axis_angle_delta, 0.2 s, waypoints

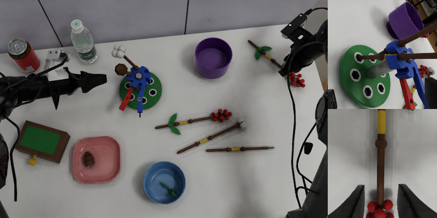R 476 -428 53, 17 13 -98, 57 -82 -1, 30. L 466 135 116, 26 -86 -44, -43 -51 75, 85. Camera 17 -1 1018, 35 -4 -94, -12 -99 0

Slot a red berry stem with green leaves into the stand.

right position: 0.5 0.5 -2.6; rotation: -0.16 -0.78 -0.60 0.6; gripper: 3.0
left position: 0.0 0.0 0.0; rotation: 0.13 0.99 -0.09 0.1
